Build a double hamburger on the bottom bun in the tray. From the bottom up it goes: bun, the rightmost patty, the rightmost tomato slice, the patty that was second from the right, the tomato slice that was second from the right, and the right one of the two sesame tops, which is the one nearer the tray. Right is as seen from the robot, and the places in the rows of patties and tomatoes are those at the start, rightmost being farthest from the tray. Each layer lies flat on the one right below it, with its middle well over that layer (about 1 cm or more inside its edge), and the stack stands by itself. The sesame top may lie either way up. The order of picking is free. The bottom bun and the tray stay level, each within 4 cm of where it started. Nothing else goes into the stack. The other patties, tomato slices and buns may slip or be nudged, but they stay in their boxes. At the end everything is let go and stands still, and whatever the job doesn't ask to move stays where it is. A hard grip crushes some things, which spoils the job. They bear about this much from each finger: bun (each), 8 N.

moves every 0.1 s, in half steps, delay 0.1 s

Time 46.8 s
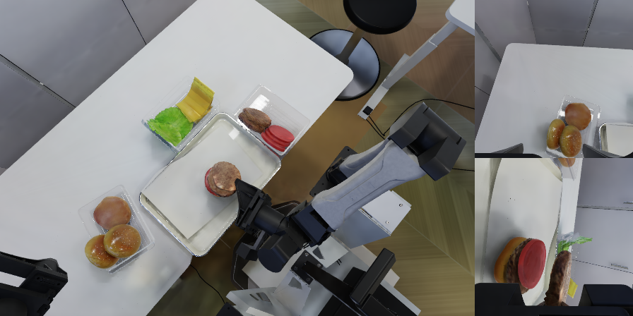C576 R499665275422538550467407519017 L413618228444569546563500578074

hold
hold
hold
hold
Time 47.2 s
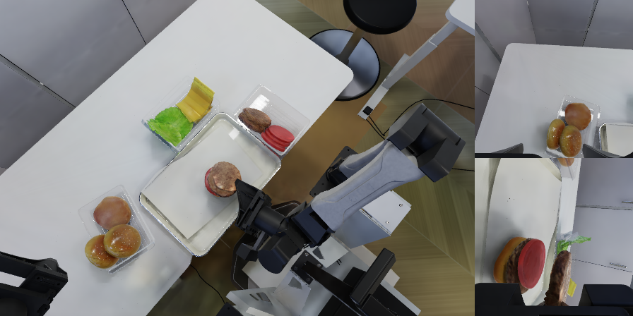C576 R499665275422537551468407518017 L413618228444569546563500578074

hold
R496512502
R489522505
R487538513
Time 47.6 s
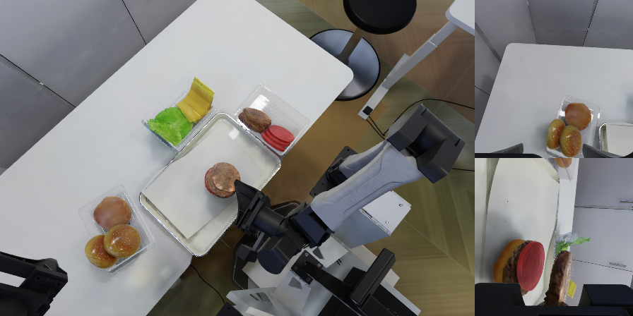C576 R498665274421536550471407520017 L413618228444569546563500578074

R488554523505498492500
R495556530509498487507
R501550526512496483500
R506534519510496483514
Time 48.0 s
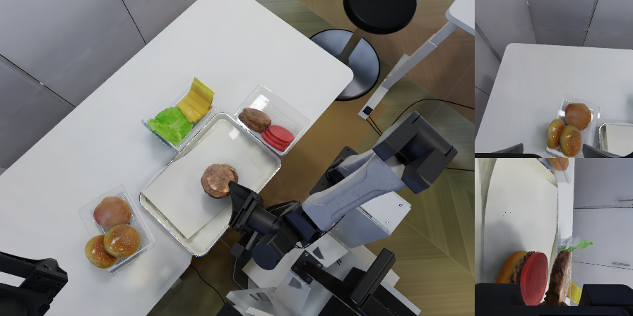C576 R494670274420534550475406523017 L413618228444569546563500578074

R508524517509496487500
R508518517507498489500
R508514519507498489491
R506512519507498489500
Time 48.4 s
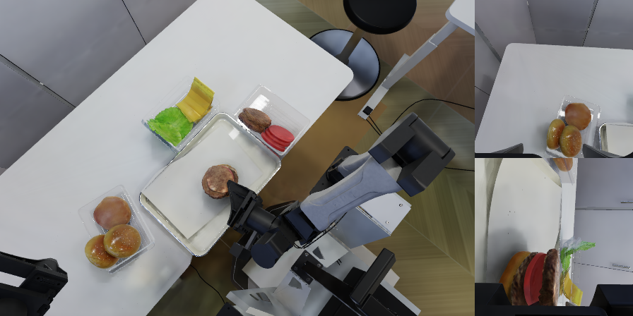C576 R494671275420534550473406521028 L413618228444569546563500578074

R506508519505498488507
R506510517505498488508
R506508515505498490500
R509506509503498492500
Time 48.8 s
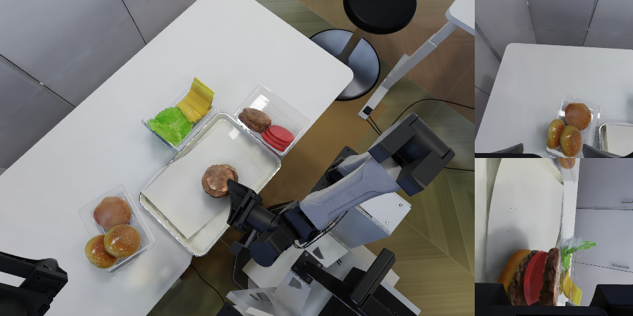C576 R494671275421535550472406520031 L413618228444569546563500578074

R513506505503498492500
R533504493503498492500
R548498481
R555468476490500501500
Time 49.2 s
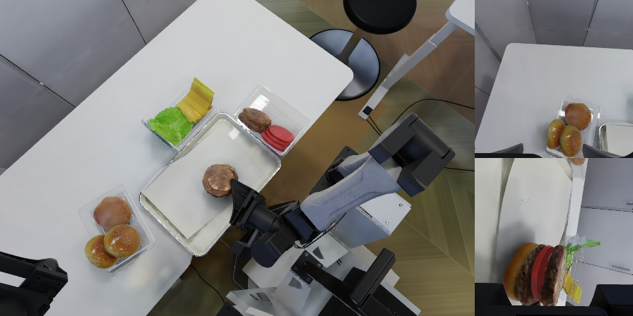C576 R499673275423538551463408513031 L413618228444569546563500578074

R551438477479502510500
R544426505451500507507
R541432532432496499507
R544458559416490481516
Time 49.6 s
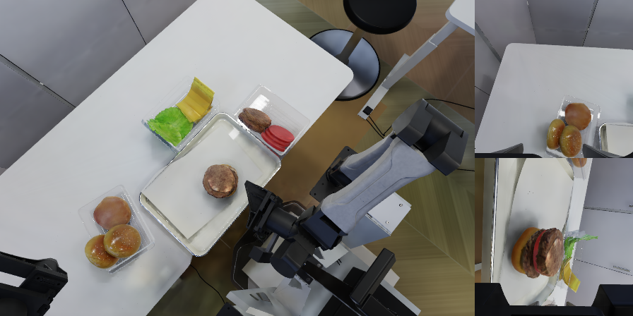C576 R508662276423546545462411525038 L413618228444569546563500578074

R543482569409480468511
R546500561406468462516
R545506545404454462509
R545504531403442466513
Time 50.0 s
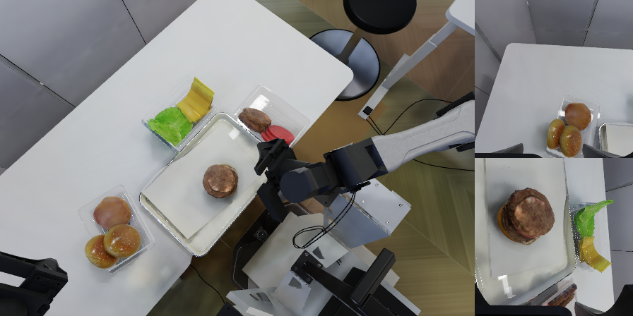C576 R516658295433569527457434561058 L413618228444569546563500578074

R547498531398436473506
R551488548401440487500
R543476569407446506500
R509478571444460530500
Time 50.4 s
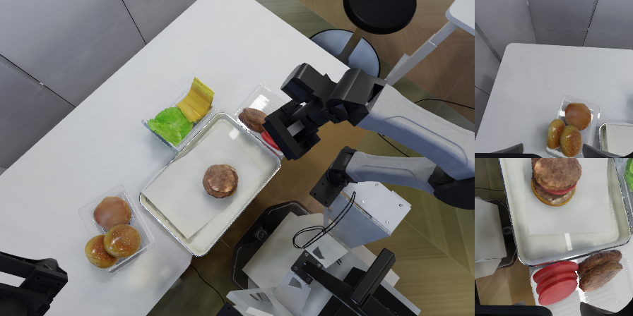C576 R534662307461590480442493581068 L413618228444569546563500578074

R494490576484474539500
R489504543499480532500
R489510511496482520500
R488506497495486513500
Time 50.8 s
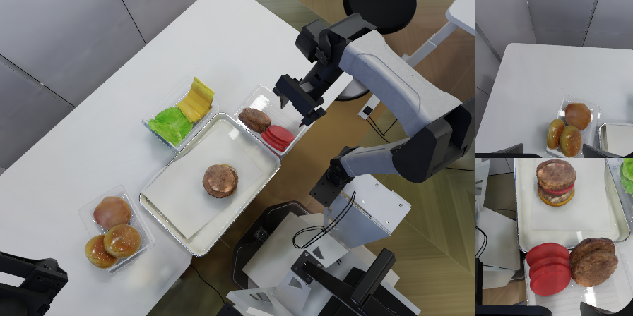C576 R536662318455580461435500576068 L413618228444569546563500578074

R493502493497492510500
R497496492497496508500
R499496492497498508500
R499496492497498506500
